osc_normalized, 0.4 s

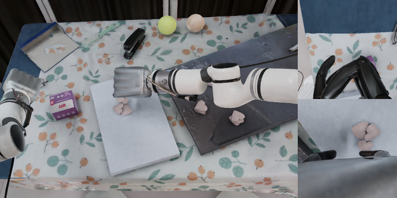R 432 124 62, 14 0 -99, 2 100 1, 45, tips -14 92 126, -24 130 141, -27 82 85, -45 82 84, -55 84 61. L 371 417 105, -13 11 -99, 99 -2 -13, 54, tips 32 86 125, 48 131 135, 39 81 78, 58 80 75, 65 81 52. Camera 21 16 740, 50 8 -86, 4 -100 -7

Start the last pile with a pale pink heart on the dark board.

[0.016, 0.147, -0.022, 0.001, -0.016, 0.032, 0.09, 0.000, 0.000, 0.000, 0.000, 0.000, 0.000, 0.000, 0.000, 0.000, 0.000, 0.000, 0.000, 0.000, 0.000, 0.000, 0.000, 0.000, 0.000, 0.000, 0.000, 0.000, -0.17, 0.000, 0.000, 0.000, 0.000, 0.000, 0.000, 0.000, 0.000, 0.000, 0.000, 0.000, 0.000, 0.000, 0.000, 0.000]
